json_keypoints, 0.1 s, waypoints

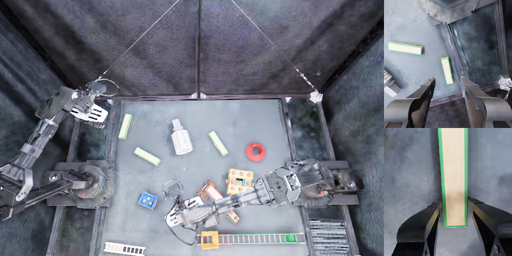R -104 72 17, 21 12 -97, 50 -87 0, 31. L 186 399 235, 1 -1 -100, 34 94 0, 40. Camera -188 18 1056, 40 2 -92, 0 -100 -2
{"right": {"points": [-129.7, 57.9, 133.7, -116.6, 94.4, 17.3, -91.3, 50.5, 17.4]}, "left": {"points": [185.0, 399.2, 355.2, 196.2, 426.5, 235.2, 175.7, 370.6, 235.3]}}

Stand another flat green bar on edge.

{"right": {"points": [-133.6, 56.7, 128.7, -111.5, 81.0, 12.8, -101.6, 63.7, 12.8]}, "left": {"points": [186.1, 399.5, 353.3, 196.5, 428.0, 233.3, 175.8, 371.0, 233.3]}}
